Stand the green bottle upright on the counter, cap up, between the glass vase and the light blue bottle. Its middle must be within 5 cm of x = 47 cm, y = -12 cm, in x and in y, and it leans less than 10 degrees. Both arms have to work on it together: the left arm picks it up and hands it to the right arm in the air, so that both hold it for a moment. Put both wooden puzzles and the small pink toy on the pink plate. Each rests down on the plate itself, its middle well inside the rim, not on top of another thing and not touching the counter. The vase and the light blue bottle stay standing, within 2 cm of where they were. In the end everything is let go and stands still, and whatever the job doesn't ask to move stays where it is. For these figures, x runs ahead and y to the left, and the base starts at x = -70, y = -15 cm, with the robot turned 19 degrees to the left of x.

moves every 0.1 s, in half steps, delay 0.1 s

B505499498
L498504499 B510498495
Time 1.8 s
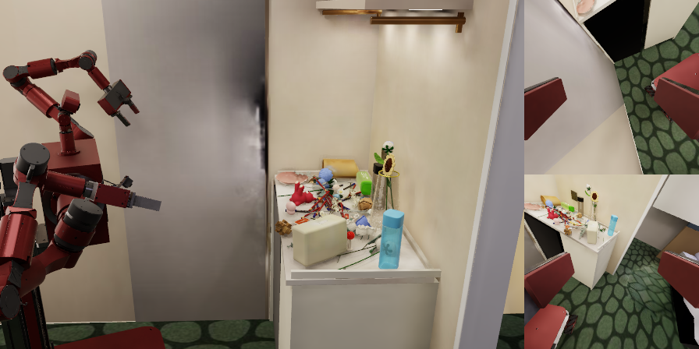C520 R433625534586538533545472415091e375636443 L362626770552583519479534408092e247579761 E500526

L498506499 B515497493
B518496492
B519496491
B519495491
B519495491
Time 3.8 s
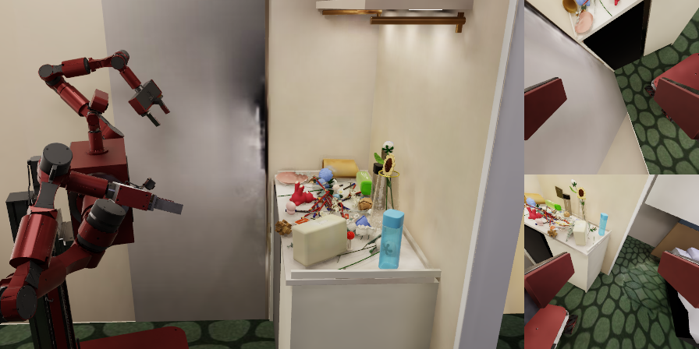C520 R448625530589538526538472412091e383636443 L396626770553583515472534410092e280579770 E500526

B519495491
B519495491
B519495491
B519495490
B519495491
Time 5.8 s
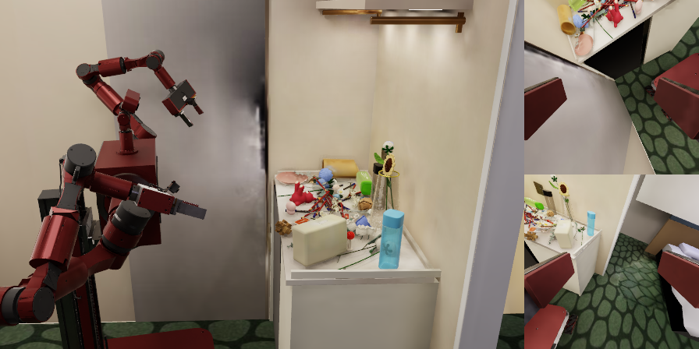C520 R465625523591538518530472409091e392636442 L433626767555583510464534413092e318579777 E500526

B519496491
B519496491
B520496491
B520495491
B520495491
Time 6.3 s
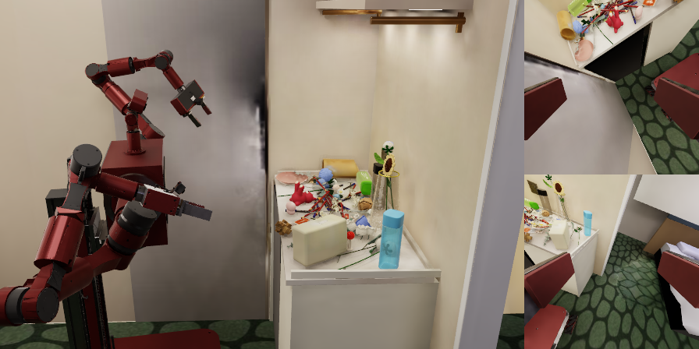C520 R468625521591538517529472408091e394636442 L441626766555583509462534414092e326579778 E500526

B519495491
B519496491
B519496491
B519496491
B519495491
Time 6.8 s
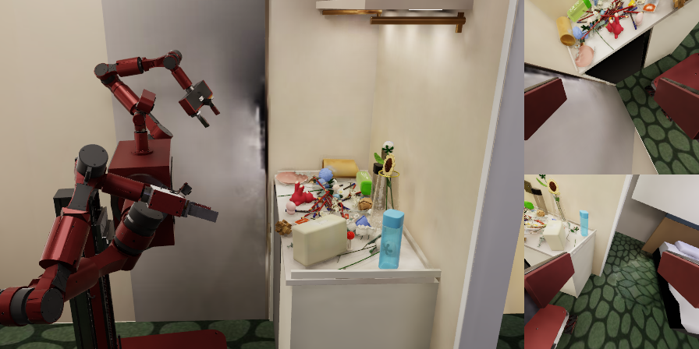C520 R472625519591538515527472408091e397636442 L451626764555583508460534415092e336579779 E500526

B519495491
B519495490
B519496490
B519496491
B519496491
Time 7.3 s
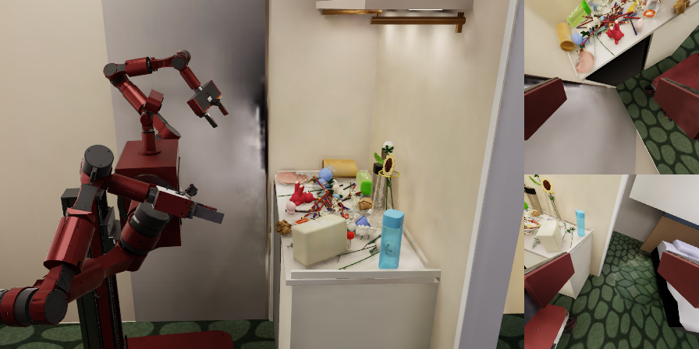C520 R476625517592538512524472407091e399636441 L460626762555583507458534416092e346579780 E500526

B520495491
B520495491
B520495491
B519496491
B519496491
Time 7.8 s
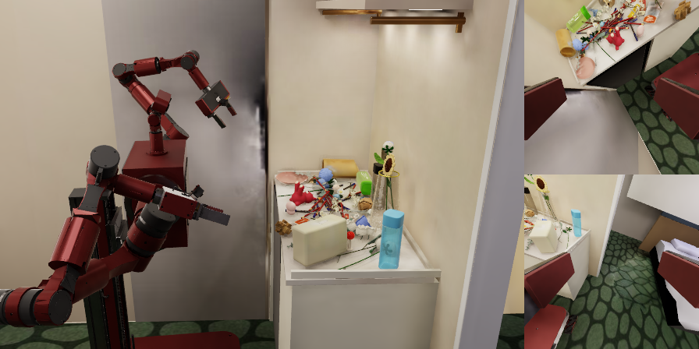C520 R480625515592538511523472407091e401636441 L468626761555583506457534417092e354579780 E500526

B519496491
B519495490
B519495491
B519495491
B519496490
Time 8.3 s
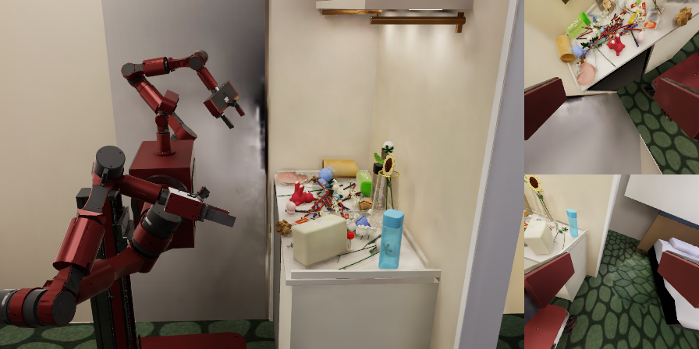C520 R483625513592538509521472406091e403636440 L477626758555583504455534417092e364579781 E500526

B520496491
B520496491
B520496491
B519495491
B519495491
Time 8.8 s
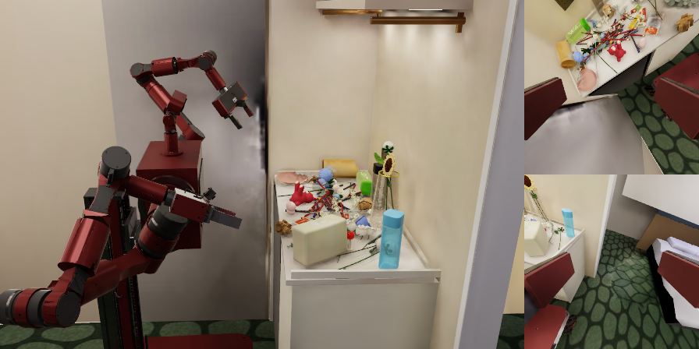C520 R487625511592538507519472406091e405636440 L486626756555583503453534418092e373579781 E500526

B519495491
B519496490
B519496490
B519496491
B519496491
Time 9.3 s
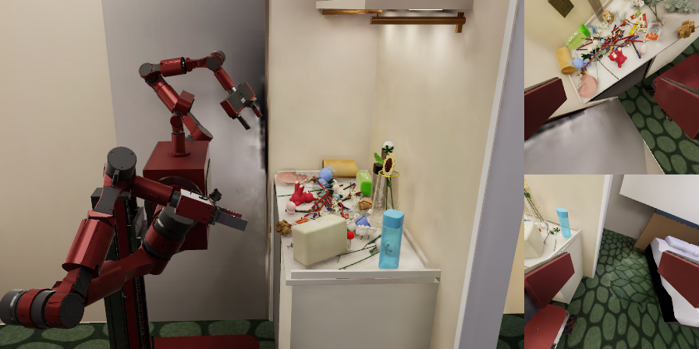C520 R490625508592538505517472406091e407636439 L495626754555583502452534419092e382579781 E500526

B520496491
B520496491
B520495491
B519495491
B519495491
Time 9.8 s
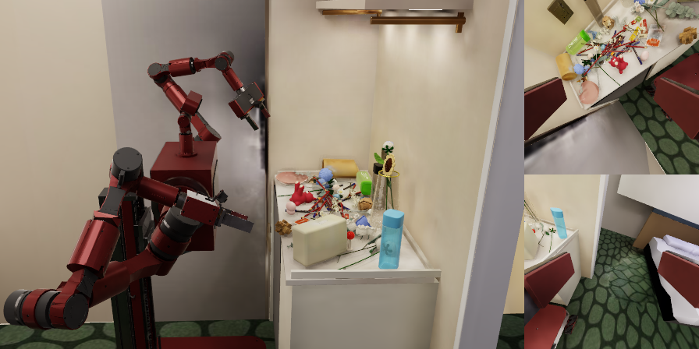C520 R494625506592538503515472405091e409636438 L504626751555583501450534420092e392579781 E500526

B519496491
B514497493
B510498495
B505499497
hold
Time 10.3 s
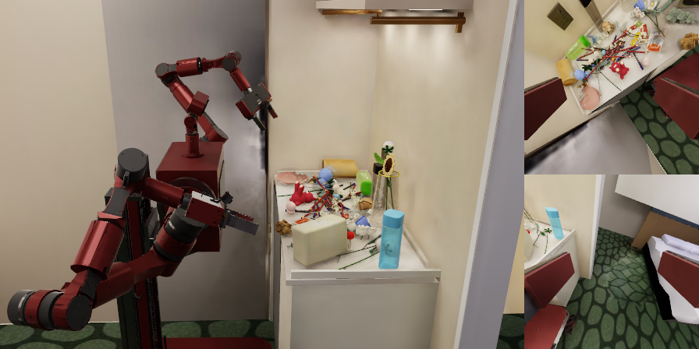C520 R497625504592538501513472405091e411636438 L511626749556583500449534421092e399579780 E501527

hold
hold
E610558
E610558
E564521
